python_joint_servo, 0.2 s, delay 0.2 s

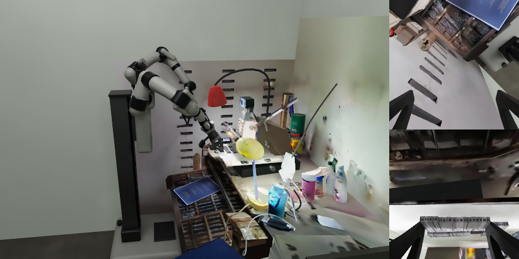R joints -69 41 -93 -102 -64 -4 -47, 453 -105 131, 50 -2 -87, 5 100 0, 66. L joints -117 34 -127 -103 105 41 -7, 307 176 225, 1 1 -100, -71 -70 -1, 89. Camera 27 -1746 872, 15 93 -34, 99 -16 0
right.servo_j([-1.209, 0.724, -1.627, -1.775, -1.126, -0.072, -0.821])
right.gripper.move(0.066)
left.servo_j([-2.039, 0.595, -2.209, -1.804, 1.839, 0.710, -0.119])
left.gripper.move(0.089)

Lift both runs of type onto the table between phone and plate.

right.servo_j([-1.213, 0.726, -1.625, -1.777, -1.117, -0.073, -0.830])
right.gripper.move(0.061)
